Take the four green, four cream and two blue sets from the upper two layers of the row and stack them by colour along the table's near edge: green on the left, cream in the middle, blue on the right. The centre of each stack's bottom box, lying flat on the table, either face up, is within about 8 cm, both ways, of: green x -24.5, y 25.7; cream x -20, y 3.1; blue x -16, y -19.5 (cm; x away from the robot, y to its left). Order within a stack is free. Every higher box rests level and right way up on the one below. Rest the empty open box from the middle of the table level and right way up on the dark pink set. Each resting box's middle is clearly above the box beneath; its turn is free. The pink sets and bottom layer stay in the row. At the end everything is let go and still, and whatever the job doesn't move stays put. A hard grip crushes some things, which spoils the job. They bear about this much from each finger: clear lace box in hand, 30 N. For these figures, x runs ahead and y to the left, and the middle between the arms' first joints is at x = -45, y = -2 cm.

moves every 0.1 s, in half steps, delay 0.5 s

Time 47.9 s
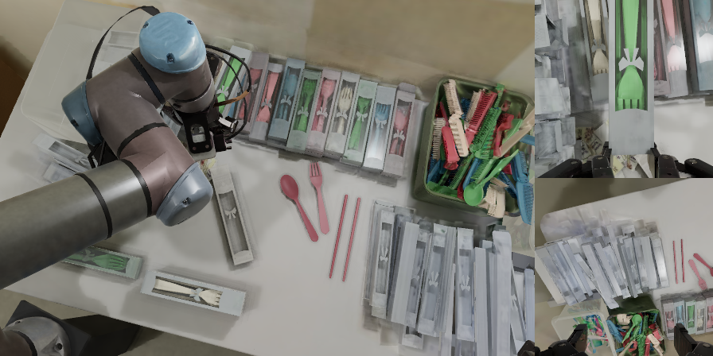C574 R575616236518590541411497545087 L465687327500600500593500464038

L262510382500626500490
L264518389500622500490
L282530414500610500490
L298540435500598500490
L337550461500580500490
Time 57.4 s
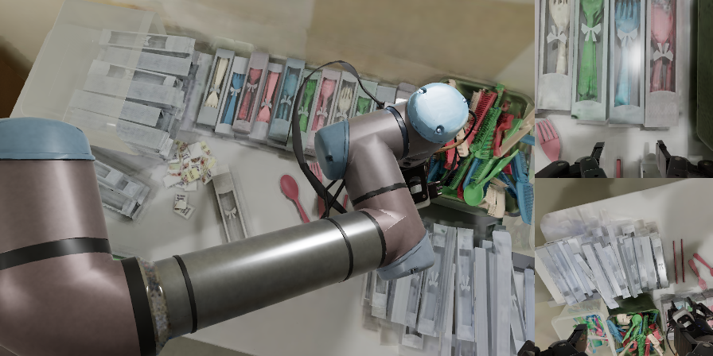C574 R575616236518590541411497545087 L553698311500600500598500478055

L502520526
L503512530
L506504534
L502502526
L500502518
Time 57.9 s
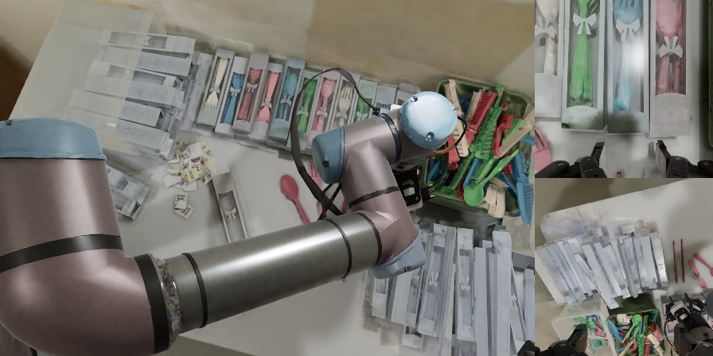C574 R575616236518590541411497545087 L553706312500600500597500478055

L499500513
L498500509
L497500505500500500475
L497500505500500500475
L499500502500500500475
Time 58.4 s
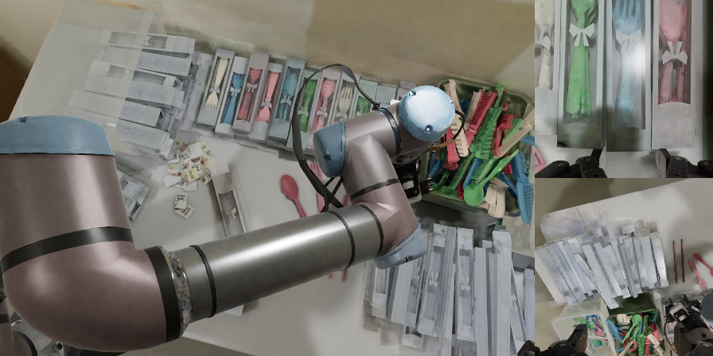C574 R575616236518590541411497545087 L553708316500600500597500478055

hold
L498482499500500500488
L499464496500500500491
L490436486500500500491
L486410477500500500491
